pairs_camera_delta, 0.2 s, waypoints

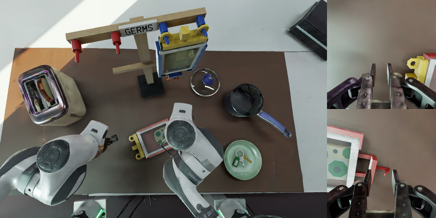R 78 73 664, 10 4 99, 80 -60 -5, 35. L -257 156 648, -2 15 99, 92 -37 8, 24. Camera 763, 2 -15 -99

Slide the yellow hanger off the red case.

R: position x=-3 y=+12 z=+15 rotation rx=-4.9 ry=-4.2 rz=+12.6 grip=+1 | L: position x=+0 y=+0 z=+0 rotation rx=+0.0 ry=-0.1 rz=+0.0 grip=-1
